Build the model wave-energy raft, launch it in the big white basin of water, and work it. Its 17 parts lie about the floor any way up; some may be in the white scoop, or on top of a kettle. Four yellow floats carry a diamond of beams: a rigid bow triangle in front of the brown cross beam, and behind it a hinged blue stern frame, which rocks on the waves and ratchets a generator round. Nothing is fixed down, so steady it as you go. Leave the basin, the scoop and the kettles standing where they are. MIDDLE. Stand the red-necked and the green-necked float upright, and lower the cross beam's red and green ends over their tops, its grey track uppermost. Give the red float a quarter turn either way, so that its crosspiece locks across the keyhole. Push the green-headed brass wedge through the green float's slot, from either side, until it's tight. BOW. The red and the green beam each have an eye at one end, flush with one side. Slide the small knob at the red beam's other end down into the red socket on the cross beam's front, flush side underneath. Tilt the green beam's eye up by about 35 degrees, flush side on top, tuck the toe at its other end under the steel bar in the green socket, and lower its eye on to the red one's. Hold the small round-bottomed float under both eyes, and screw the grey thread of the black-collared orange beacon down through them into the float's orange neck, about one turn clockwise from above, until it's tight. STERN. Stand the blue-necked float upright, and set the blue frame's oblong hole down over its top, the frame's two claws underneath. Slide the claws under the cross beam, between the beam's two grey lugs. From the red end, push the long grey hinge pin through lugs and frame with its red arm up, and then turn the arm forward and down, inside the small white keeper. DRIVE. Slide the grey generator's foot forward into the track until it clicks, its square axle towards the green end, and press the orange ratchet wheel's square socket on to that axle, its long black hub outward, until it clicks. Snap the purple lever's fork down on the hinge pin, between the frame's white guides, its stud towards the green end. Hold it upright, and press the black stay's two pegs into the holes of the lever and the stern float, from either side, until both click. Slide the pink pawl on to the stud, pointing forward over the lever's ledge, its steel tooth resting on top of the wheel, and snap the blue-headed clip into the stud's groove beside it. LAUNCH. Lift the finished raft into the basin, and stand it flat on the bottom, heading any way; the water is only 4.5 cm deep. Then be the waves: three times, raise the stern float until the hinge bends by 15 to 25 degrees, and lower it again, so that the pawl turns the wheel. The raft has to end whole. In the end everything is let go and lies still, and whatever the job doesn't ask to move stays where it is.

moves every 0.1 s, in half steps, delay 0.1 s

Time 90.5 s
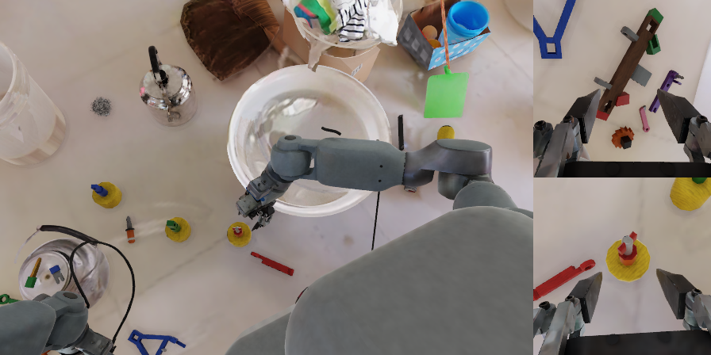C571 R483772309462587467436501577059e598680315 L389767220486593466457463418059e394608228

L477572538517536474500e495550491
L481568521512536470500e496554488
L487560490503534469500e498556484
L487550463499532470500e499554480
L488536437492526471500e500550478
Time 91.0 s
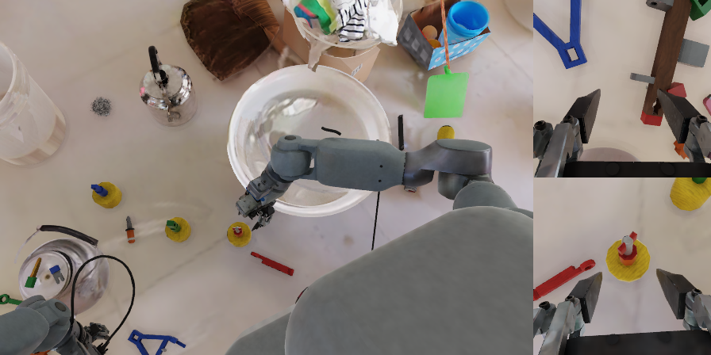C571 R483772309462587467436501577059e598680315 L388783223504597476425487435059e393619225

L487522418485520473500e501546477
L486510415483514476500e502540479
L483502416483508483500e503532482
L485496430485504490500e501522486
L489496457491502494500e502514490
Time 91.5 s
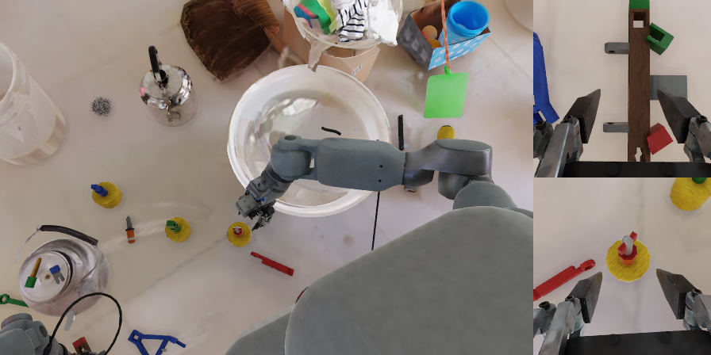C571 R483772309462587467436501577059e598680315 L386785205518591463416495446059e393628220

L495498485e501506496
hold
hold
hold
hold
L502512494500500500488
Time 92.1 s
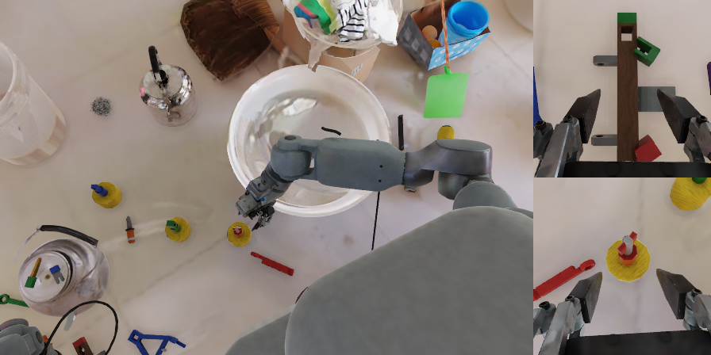C571 R483772309462587467436501577059e598680315 L385785201519590461415495447059e394630219

L506522490500500500488
L507528488500500500491
L506528490e508526535
L504528489e510526540
L499514487
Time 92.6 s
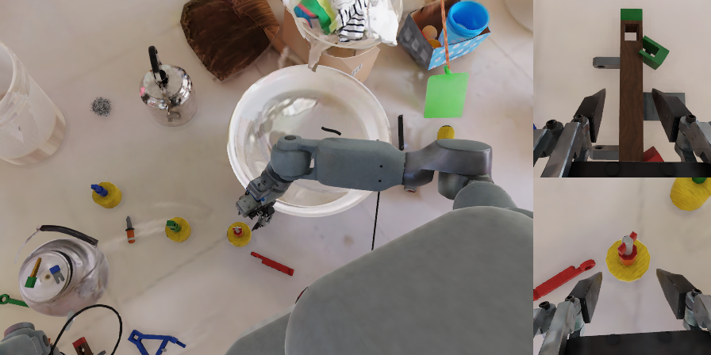C571 R483772309462587467436501577059e598680315 L387791200520590462416496446048e395634223

L498516482
L503524488
L507528488
L504516495e509518525
L504516495e509518527
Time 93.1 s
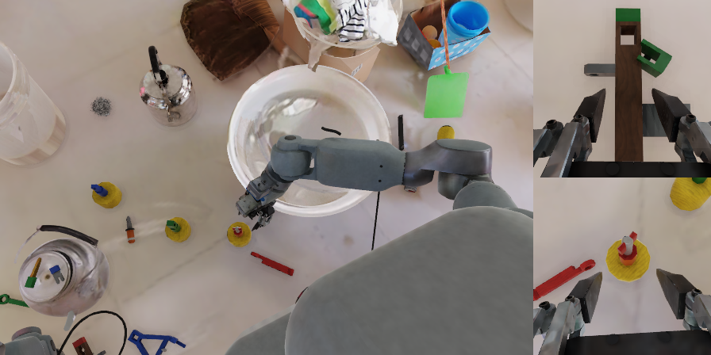C571 R483772309462587467436501577059e598680315 L389796196520590461416496446048e397640227

L499518491
L501520487
L502516490
L501508498501500498460
L499504502501500498460
